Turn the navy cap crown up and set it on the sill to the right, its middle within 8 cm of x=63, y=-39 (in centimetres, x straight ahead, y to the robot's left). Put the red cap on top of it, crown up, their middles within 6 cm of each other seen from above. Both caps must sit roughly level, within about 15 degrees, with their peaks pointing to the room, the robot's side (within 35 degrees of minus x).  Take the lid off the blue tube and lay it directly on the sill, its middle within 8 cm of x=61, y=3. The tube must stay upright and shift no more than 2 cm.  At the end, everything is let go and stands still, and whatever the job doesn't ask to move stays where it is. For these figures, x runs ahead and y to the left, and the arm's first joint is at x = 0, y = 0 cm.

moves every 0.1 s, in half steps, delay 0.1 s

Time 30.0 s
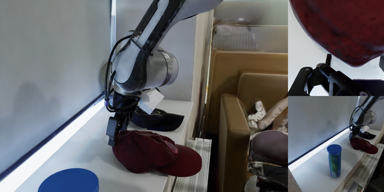C518 R476595425479598507467500406080e563458370

R501494498502504505500
R500494500502504505500
R500494500502504505500
R500496500502504505500
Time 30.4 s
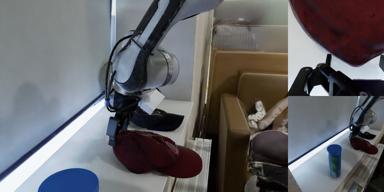C518 R476594425479597507467499406080e563458369

R501496503
R503498503
R503498503
hold
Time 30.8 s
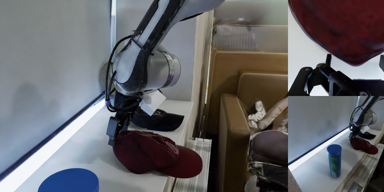C518 R477594425477597508465499406080e563457369

hold
hold
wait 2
R490476502499498502500
R483450504498498504500
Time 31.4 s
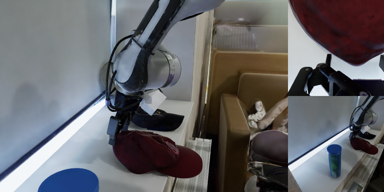C518 R477594425477597508465500406080e563457368

R486414496493496512495
R490390487487494520495
R509392469476496525491
R530406456468500528495
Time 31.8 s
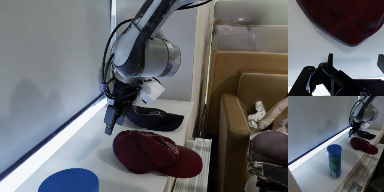C518 R473583425469595506466495406074e568453368

R548430444460504526491
R556448437458508528495
R558458431456510527492
R554462430455510529500
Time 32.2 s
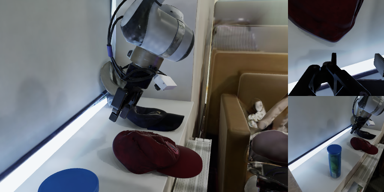C518 R479573418455589491465473410064e580445368

R561470428456514527492
R567476431458516528500
R574488434459520524493
R580496436463520521500
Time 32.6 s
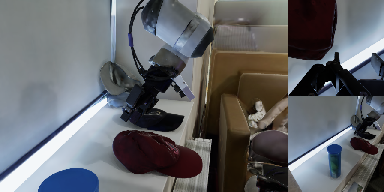C518 R488570408442578477463449422056e588441366

R563496449470516515500
R563498451471518516500
R562498453471520518500
R554496460475518518500
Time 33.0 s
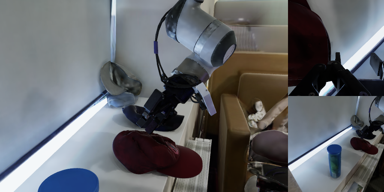C518 R499573399432567471460433438053e593439364

R559506464478522517495
R562514468481526520495
R558514473483526519500
R561522474486528518500
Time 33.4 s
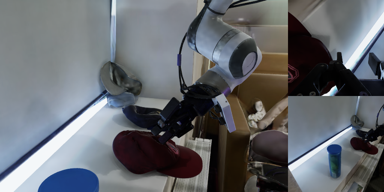C518 R508576394425560473458425449048e596438363

R561528479488530519500
R555526482488528519500
R551534487490528518500
R544538495491526516500
